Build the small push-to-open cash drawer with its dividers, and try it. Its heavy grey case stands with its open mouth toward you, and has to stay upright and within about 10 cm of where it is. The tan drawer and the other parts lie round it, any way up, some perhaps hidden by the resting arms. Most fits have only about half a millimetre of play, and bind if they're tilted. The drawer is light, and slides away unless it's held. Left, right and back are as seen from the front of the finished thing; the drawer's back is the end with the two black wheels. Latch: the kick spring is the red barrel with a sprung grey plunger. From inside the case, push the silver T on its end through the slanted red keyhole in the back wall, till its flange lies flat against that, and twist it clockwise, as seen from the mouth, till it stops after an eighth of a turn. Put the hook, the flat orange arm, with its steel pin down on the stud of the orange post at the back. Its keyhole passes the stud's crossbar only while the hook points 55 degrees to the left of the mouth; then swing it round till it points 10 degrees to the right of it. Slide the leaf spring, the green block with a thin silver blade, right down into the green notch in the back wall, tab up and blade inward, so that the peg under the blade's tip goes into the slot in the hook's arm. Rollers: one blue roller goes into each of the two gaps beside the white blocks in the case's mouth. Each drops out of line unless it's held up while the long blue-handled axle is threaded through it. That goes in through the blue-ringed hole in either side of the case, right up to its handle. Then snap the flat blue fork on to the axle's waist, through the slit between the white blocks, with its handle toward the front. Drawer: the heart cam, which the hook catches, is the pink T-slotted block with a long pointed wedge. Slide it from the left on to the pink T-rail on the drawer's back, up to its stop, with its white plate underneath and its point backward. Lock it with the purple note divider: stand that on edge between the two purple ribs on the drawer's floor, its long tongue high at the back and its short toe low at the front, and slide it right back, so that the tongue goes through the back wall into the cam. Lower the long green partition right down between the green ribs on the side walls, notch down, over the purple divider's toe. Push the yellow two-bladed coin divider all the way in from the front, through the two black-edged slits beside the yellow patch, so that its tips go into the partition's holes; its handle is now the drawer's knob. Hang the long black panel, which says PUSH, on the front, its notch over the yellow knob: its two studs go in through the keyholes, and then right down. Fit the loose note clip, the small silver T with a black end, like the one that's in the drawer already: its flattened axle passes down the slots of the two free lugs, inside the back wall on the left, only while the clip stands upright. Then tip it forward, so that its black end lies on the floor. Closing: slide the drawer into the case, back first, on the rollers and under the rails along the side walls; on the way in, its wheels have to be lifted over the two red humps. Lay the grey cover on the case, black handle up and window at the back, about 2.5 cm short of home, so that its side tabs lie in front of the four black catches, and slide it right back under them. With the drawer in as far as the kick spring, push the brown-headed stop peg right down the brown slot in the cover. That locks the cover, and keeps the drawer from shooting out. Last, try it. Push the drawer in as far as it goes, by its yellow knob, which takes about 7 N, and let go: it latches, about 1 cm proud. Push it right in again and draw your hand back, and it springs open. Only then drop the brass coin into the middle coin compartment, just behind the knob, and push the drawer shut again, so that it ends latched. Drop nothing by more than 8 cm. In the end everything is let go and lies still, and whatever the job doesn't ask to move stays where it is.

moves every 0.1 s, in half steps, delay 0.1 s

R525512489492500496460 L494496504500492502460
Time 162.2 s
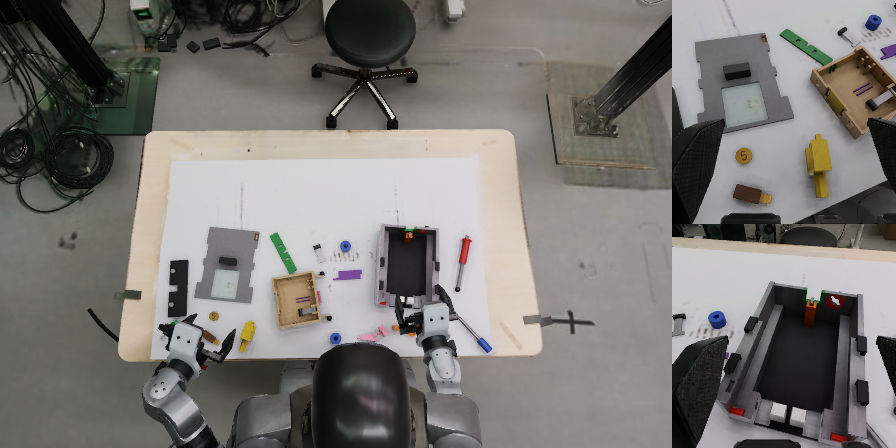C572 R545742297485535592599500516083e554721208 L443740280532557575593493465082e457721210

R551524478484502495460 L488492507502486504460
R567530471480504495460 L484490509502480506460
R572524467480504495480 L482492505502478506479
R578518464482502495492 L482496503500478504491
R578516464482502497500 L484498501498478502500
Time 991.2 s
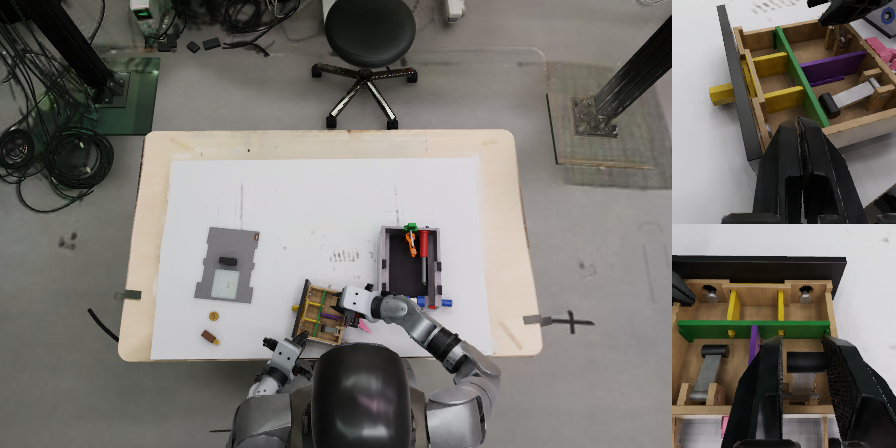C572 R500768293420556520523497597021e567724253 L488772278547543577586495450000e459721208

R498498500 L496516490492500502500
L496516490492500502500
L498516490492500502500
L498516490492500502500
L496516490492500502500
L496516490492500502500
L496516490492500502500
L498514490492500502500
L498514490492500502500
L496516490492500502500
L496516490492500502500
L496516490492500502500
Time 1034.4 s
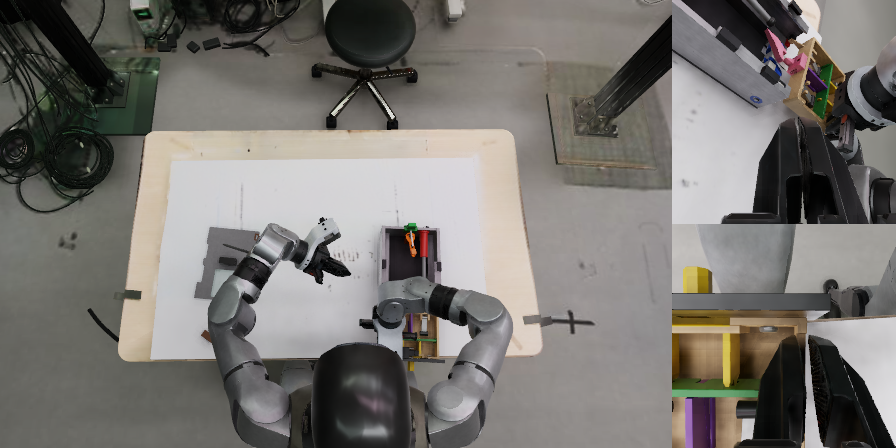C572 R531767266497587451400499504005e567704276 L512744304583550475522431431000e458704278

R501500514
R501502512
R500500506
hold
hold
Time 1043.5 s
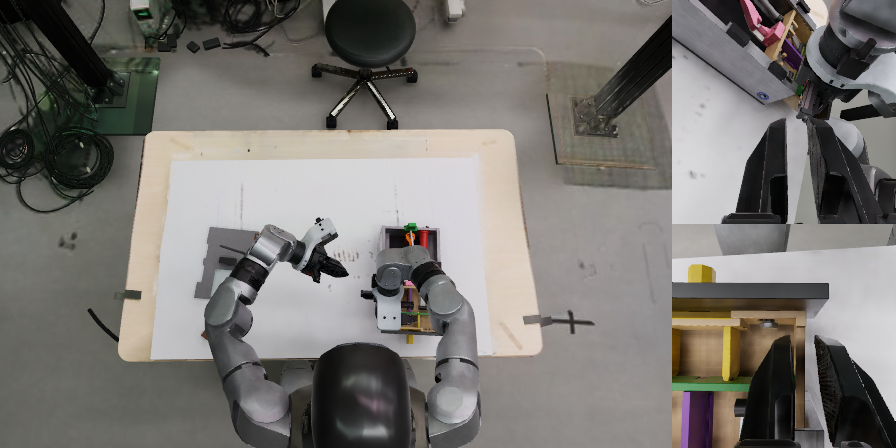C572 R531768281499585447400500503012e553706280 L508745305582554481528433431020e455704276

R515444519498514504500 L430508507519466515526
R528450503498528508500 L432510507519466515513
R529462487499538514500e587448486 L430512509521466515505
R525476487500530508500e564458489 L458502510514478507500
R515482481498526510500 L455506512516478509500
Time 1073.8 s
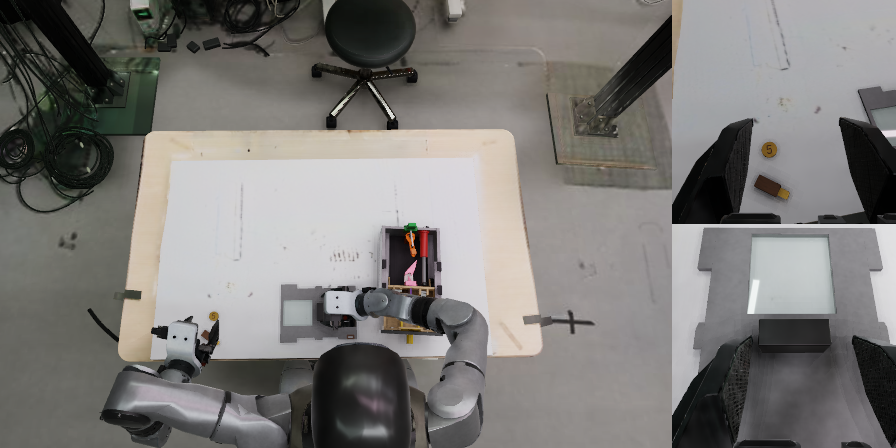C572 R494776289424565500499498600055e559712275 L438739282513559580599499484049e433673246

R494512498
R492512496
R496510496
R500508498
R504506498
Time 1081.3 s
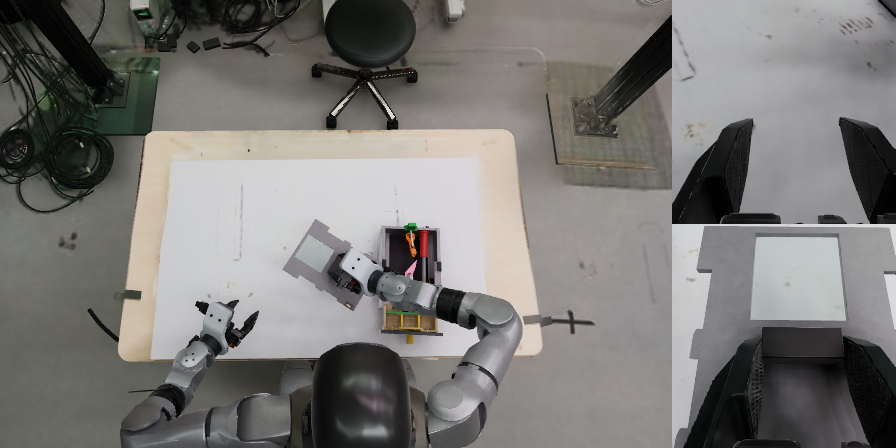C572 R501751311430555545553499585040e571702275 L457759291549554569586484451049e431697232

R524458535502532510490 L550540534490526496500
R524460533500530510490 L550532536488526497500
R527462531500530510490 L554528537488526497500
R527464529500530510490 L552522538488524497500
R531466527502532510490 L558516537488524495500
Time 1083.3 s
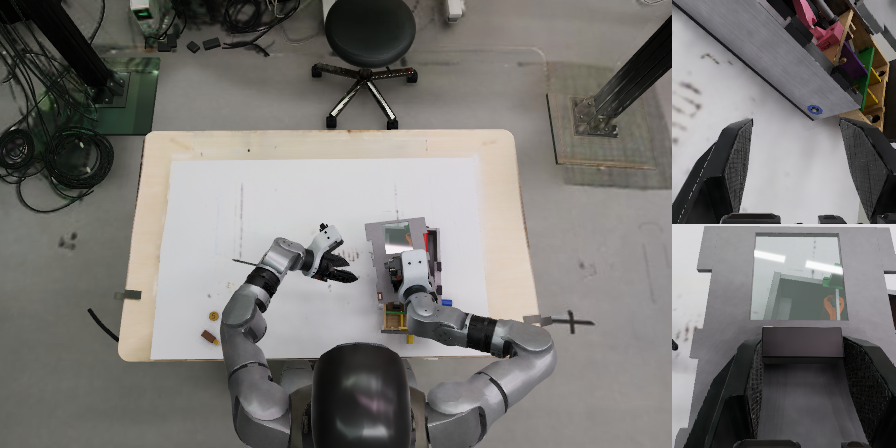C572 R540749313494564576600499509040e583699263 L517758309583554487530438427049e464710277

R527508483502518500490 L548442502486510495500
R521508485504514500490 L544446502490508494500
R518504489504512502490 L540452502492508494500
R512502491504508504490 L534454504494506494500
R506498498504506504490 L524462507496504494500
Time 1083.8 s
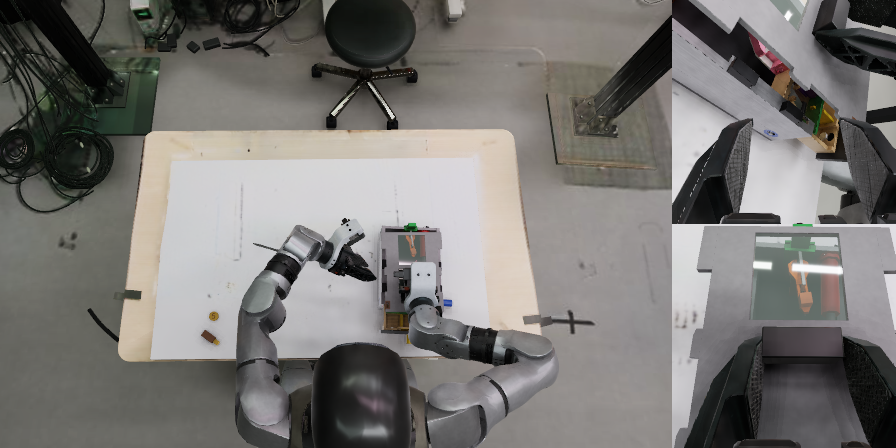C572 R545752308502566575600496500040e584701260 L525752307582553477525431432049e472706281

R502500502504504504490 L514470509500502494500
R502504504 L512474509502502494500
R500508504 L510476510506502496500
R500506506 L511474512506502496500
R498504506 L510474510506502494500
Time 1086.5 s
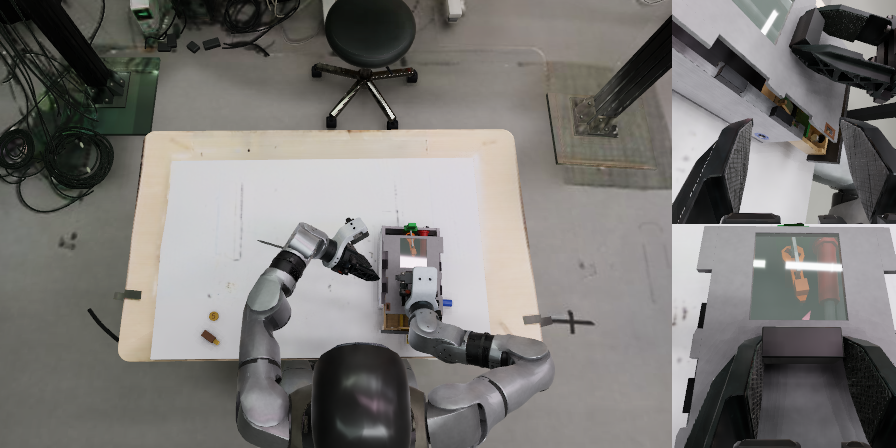C572 R546756308503564576600498497040e583704259 L526751307581552474524430433049e474705282

L513474511504500494500
L512474509504502494500
L512474509504500494500
L511474512506502494500
L513474511506502494500
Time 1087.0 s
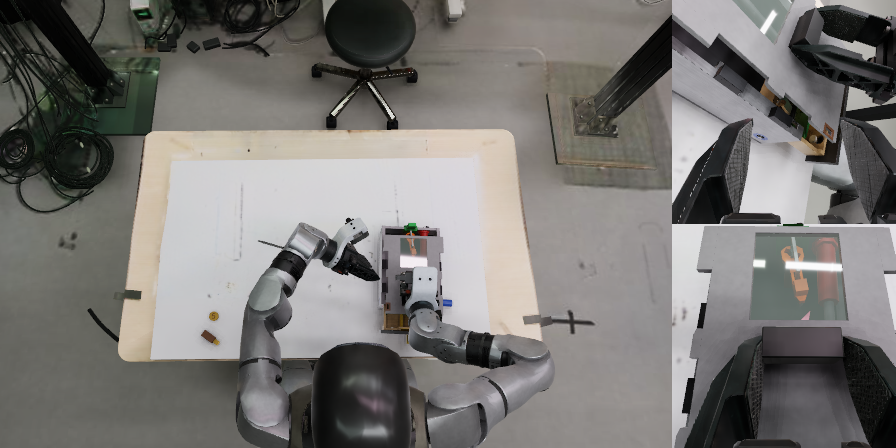C572 R546756308503564576600498497040e583704259 L526751307581552474524429434049e474705282

L513474511504500494500
L511474512506500494500
L512474509506502494500
L512474509506502494500
L512476509504500494500
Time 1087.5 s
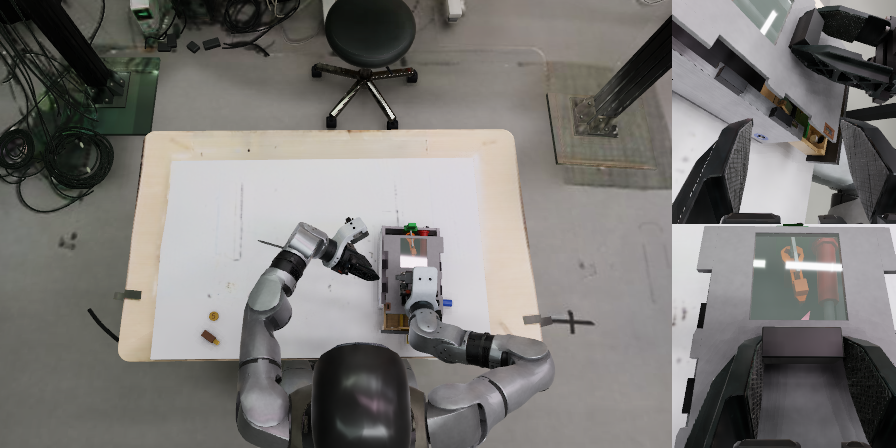C572 R546756308504564576600498497040e583704259 L526751307582552474524429433049e474705282

L512474509504500494500
L510474510504500494500
R500504500 L512474509504500494500
R498508500 L513474511504500494500
R498512500 L512476509504500494500
R498514498498500500490 L512474509506500494500
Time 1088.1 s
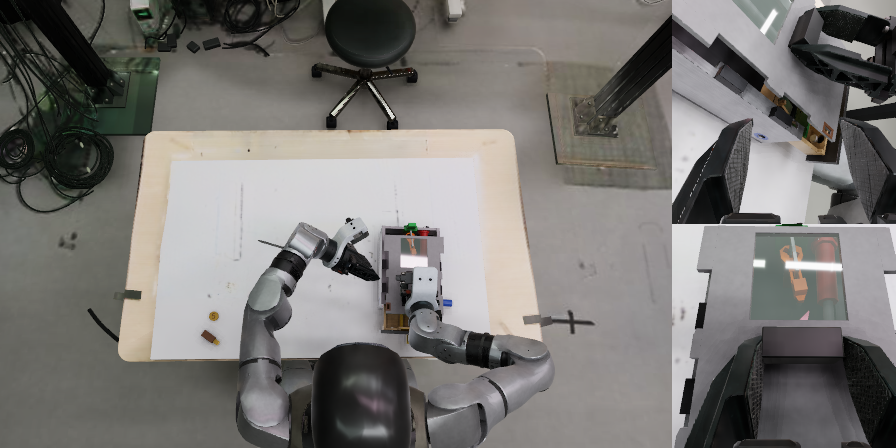C572 R546757308504564577600498497040e583704258 L526751307581552474524429434049e474705282

R498514498 L512474509506502494500
R496514496498500502490 L512474509504500492500
R496512496 L512476509504500492500
R498508498 L510474510504502494500
R498504498 L510474510504502494500
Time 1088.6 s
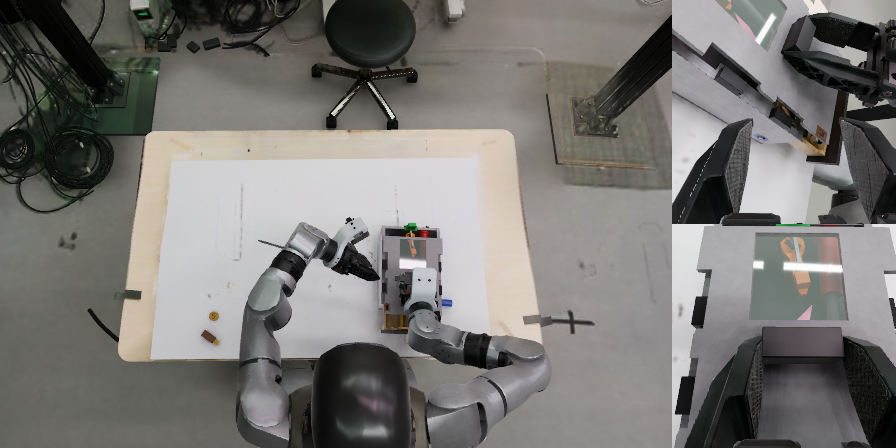C572 R546759308504565576600499497040e583706258 L526751307581552474524430433049e474705282

R498504498 L509476512504500494500
R498504498 L511476512506500494500
R498504498 L513476511506502494500
R498504498 L512476509506502494500
R498504498 L510476510506500496500
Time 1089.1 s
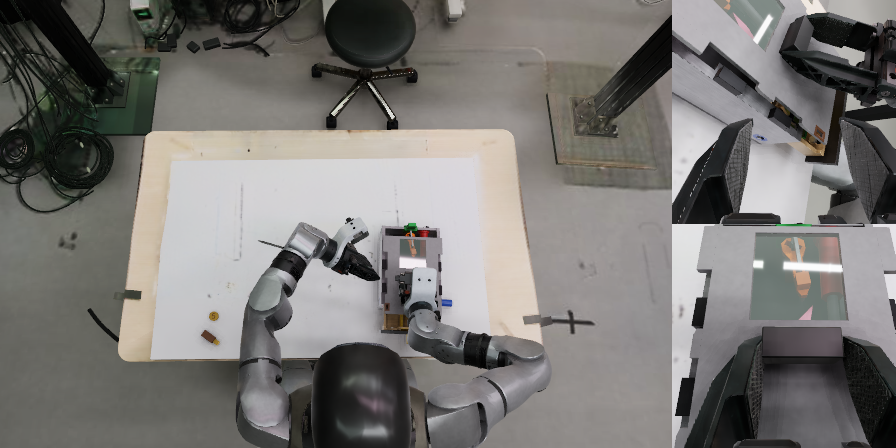C572 R546759308503565576600499497040e583706258 L526751307582552474524429434049e474705282

R498504498 L511474512506500496500
R498504498 L512474509504500494500
L512476509502500492500
L512474509504500492500
L512474509504500494500
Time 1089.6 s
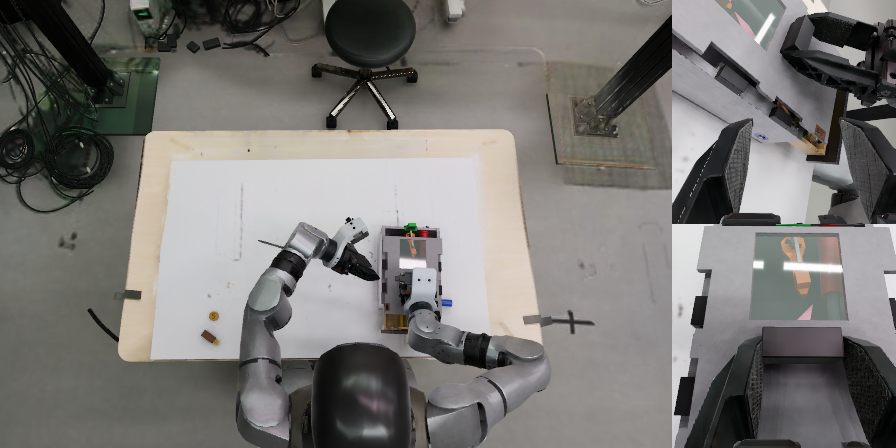C572 R546759308503565576600499497040e583706258 L526751307581552474524429434049e474705282

L512474509506502494500
L512476509504500494500
L512476509504500494500
L512474509504500494500
R500502500 L512474509504500494500
R500506500 L512474509504502494500
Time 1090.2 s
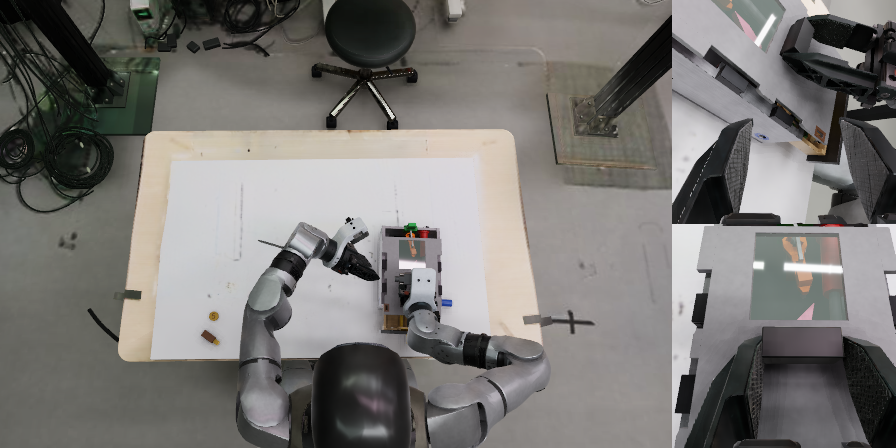C572 R546759307503565576600499497040e583706258 L526751307581552474524430433049e474705282

R500508500 L512474509504500492500
R500508500 L511474512506500494500
R500508500 L511474512506502494500
R498508500 L512474509504502494500
R500506500 L512476509504500494500
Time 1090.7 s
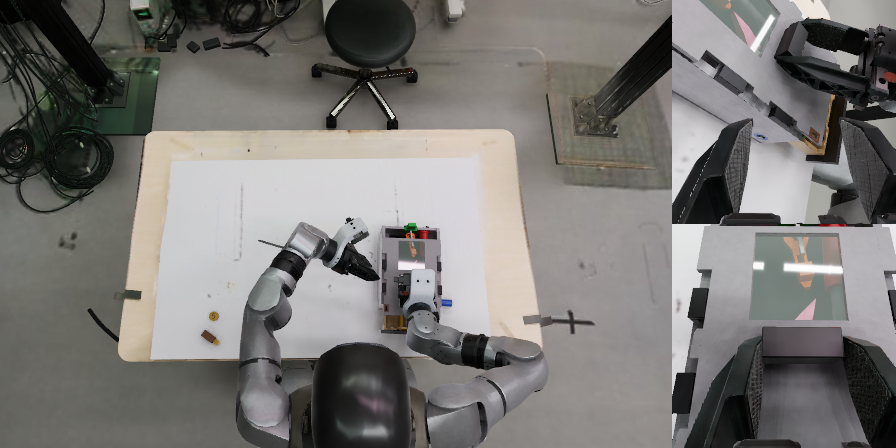C572 R546761307503565576600499497040e582707258 L526751307581552474524429434049e474705282

L511476512506500494500
L513474511506502494500
L512474509506500494500
L510476510506500494500
L512474509506502494500
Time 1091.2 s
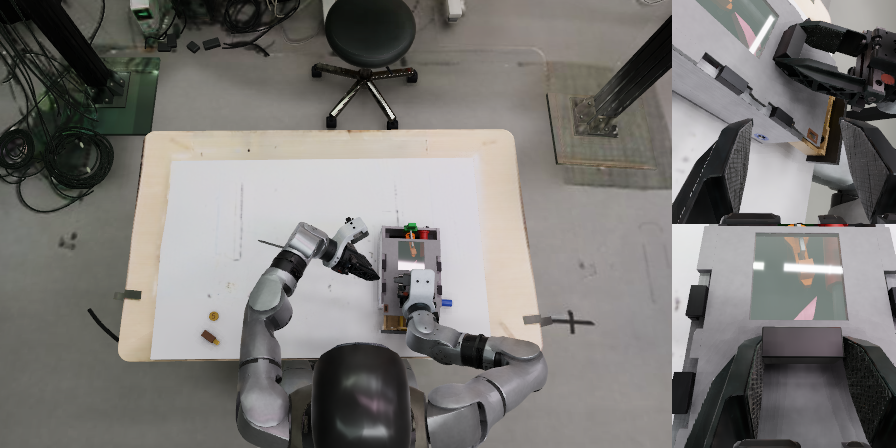C572 R546762307503565576600499497040e582707258 L526751307581552475524430433049e474705282

L514476509502500492500
L512476509504500494500
L511474512506500494500
L512474509506502494500
L510476510504500494500
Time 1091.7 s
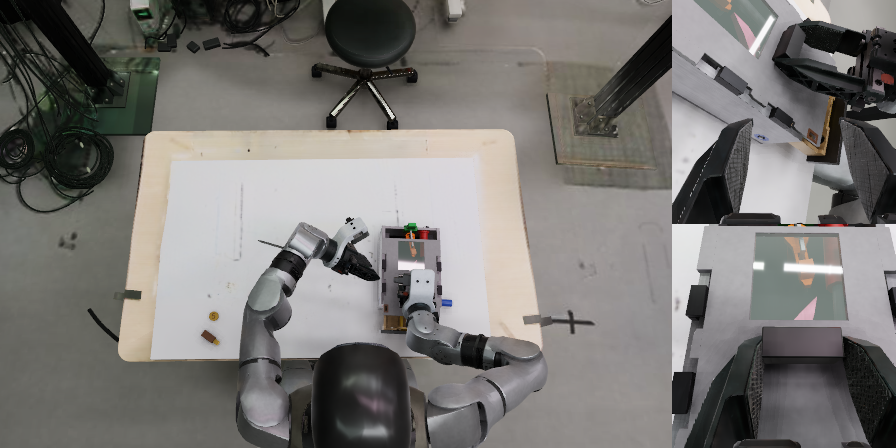C572 R546762307503565576600499497040e582707258 L526751307581552474524430433049e474705282

L510476510504500494500
L512474509504500494500
L512474509504500494500
R500504500 L512474509504500494500
R500506500 L510474510504500494500
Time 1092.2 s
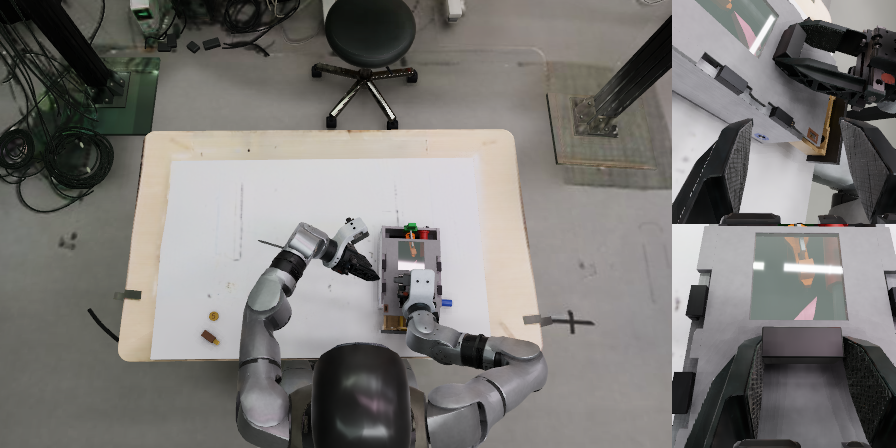C572 R546762307503565576600499497040e582707258 L526751307581552474524430433049e474705282

R500506500 L510474510504500494500
R500506496 L511474512504500494500
R500506496 L513474511504500492500
R500506496 L513476511504500492500
R500506496 L512474509506502494500
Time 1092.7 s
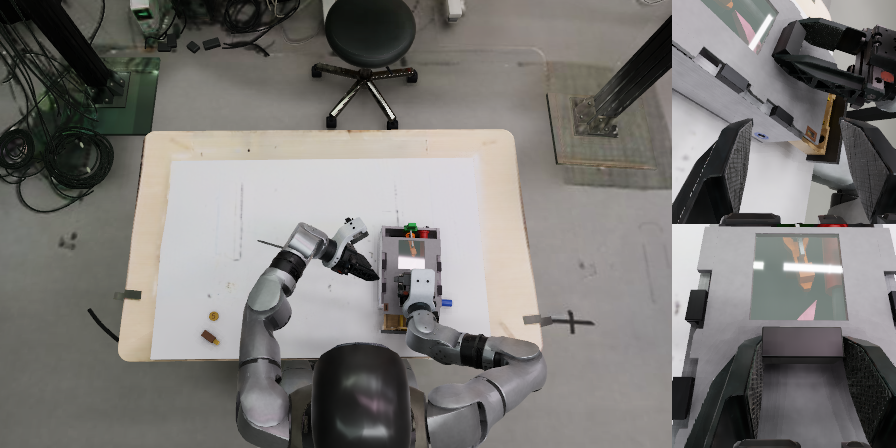C572 R546761308503564577600499497040e582708258 L526751307581552475525429434049e474705282

R500506496 L512474509506502494500
R500506496 L510474510506502494500
R500506496 L512476509504500494500
R500506496 L512476509504500494500
R500506496 L510476510504500496500
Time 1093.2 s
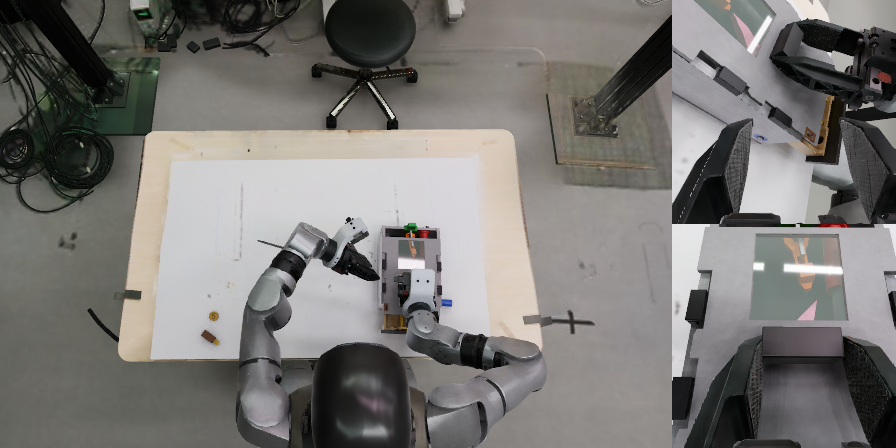C572 R546761308503564577600499497040e582708258 L526751307582552474524429433049e474705282

R500506496 L510476510504500496500
R500504496 L512476509504502494500
R500504494 L513474511504500494500
R500504496 L511476514506500494500
R500504496 L511474512506502494500
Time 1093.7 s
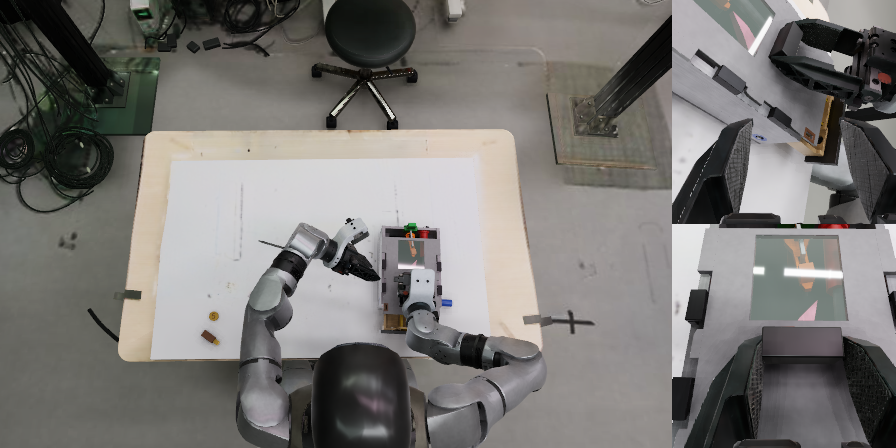C572 R546762308503564577600499497040e582708258 L526751307582552474524429434049e474705282

R500504496 L511474512506502494500
R500504496 L510474510506502496500
R500504496 L510474510506502496500
R500504496 L511474512506500496500
R500504496 L513476511506500494500
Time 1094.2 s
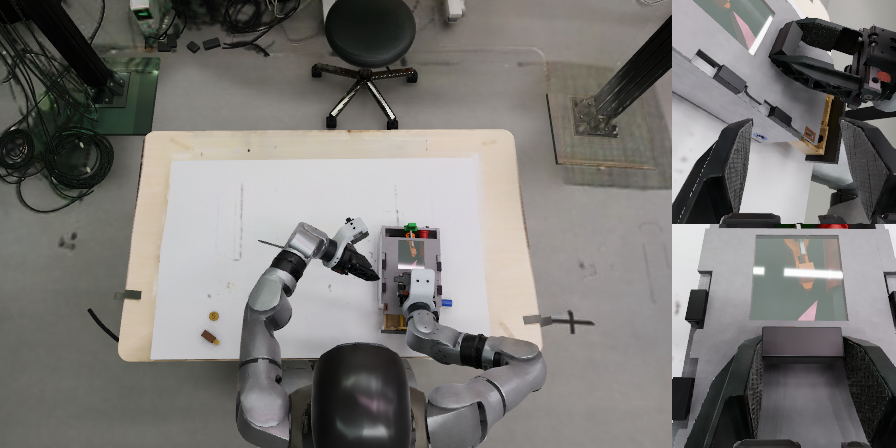C572 R546762308503564577600499497040e582708258 L526751307581552474524429434049e474705282

R500502496 L513474511506500494500
R500502496 L512474509504500492500
R500502504 L512474509504500492500
R500502510 L512474509504500492500
R501502516 L512474509504500494500
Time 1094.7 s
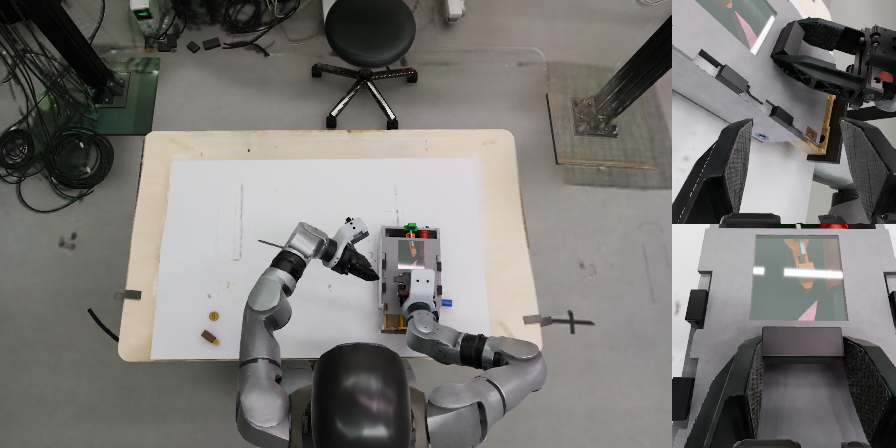C572 R546762308503564577600499497040e582708258 L526751307581552474524430433049e474705282

R501502520 L512474509504500494500
R501502520 L512474509504500494500
R501502520 L512474509504500492500
R501502514 L513474511504500492500
R501502514 L510480510504500494500
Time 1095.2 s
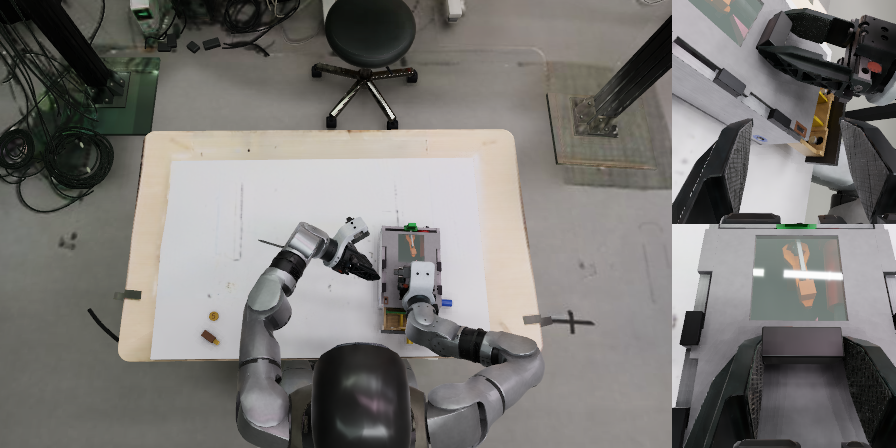C572 R546762312503564577600499496040e581708260 L526750307582552474524430433049e474705282

R501502514500500500490 L508482510
R501502512 L508480508504502496500
R500502508 L508482508
R498502504 L508482508
R498502504 L506484506
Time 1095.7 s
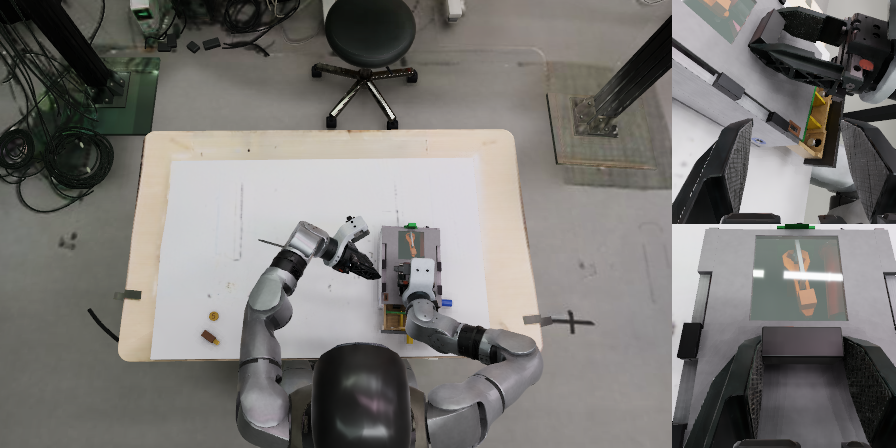C572 R546762314503563577600499496040e580708261 L527750307582551475523429433049e474704282

R498502504 L506484506
R498502504 L508484506
R498502506 L506486506
R498502506 L506486506
R498502504 L506486506
R498502504 L506486506
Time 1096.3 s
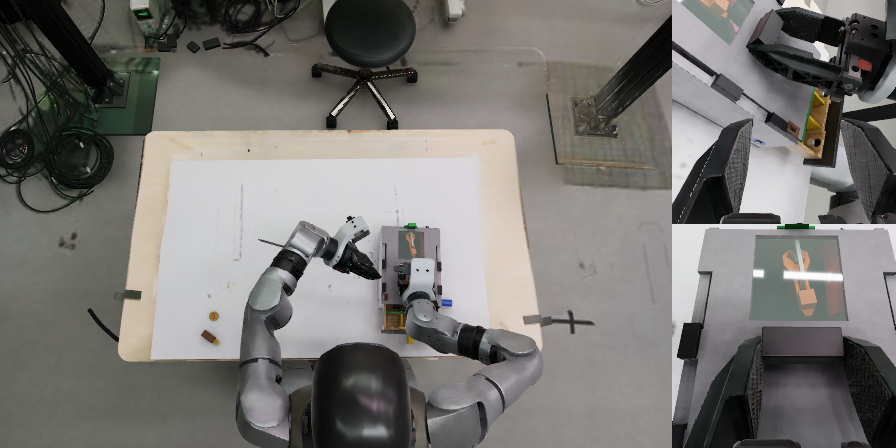C572 R546762314503563577600499496040e580708261 L527750307582551474523429433049e474704282

R498502504 L506486506
R498502506 L506486508
R498502504 L506486508
R498502504 L506486508
R498502506 L506484506
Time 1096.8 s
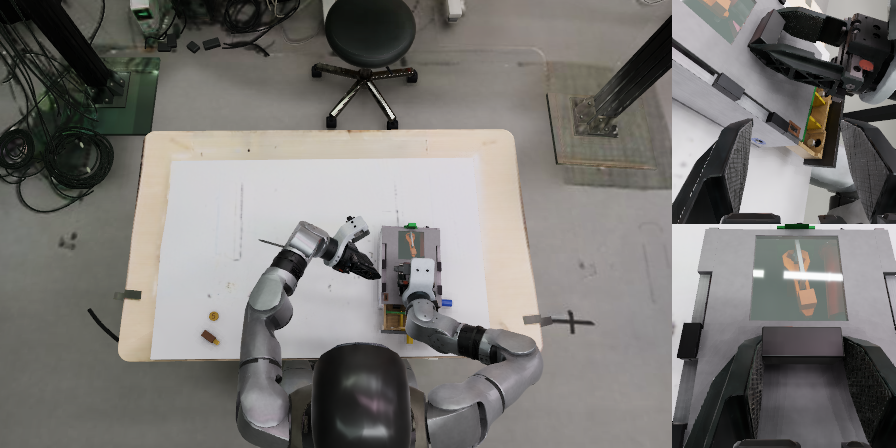C572 R546762314503563577600499496040e580708261 L527750307582551475523429433049e475704282

R498502504 L506484506
R498502502500500500514 L506484506
R498502500500500500508 L506486506
R498500500500500500506 L506486506
R496500498 L506486506
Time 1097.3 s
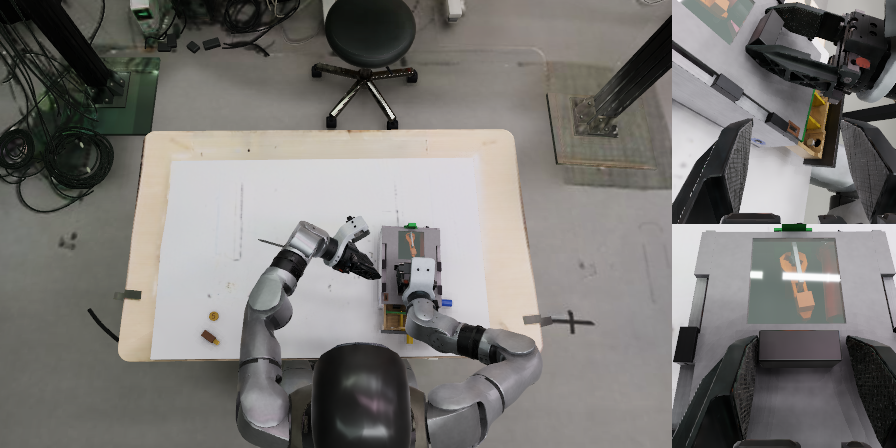C572 R546762314504563578600499496048e580708261 L527750307582551474523429433049e474704282

R496502498 L506486506
L506486506
L506488506
L504490506
L504492504
